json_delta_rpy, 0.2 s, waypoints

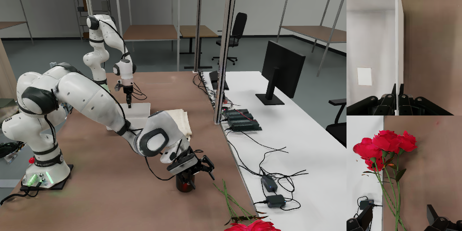R 746 -774 191, 54 -28 -79, -82 0 -57, 87. L 311 139 79, 0 -11 -99, -3 99 -11, 4. Camera 594 -1415 886, 3 87 -50, 100 -4 0

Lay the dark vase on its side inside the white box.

{"right": {"position": {"x": -58.9, "y": 32.1, "z": 30.0}, "rotation": {"roll": 7.8, "pitch": 9.7, "yaw": 6.2}, "grip": 0.92}, "left": {"position": {"x": 0.0, "y": 2.0, "z": -2.0}, "rotation": {"roll": 0.1, "pitch": 0.0, "yaw": 0.5}, "grip": 0.00}}
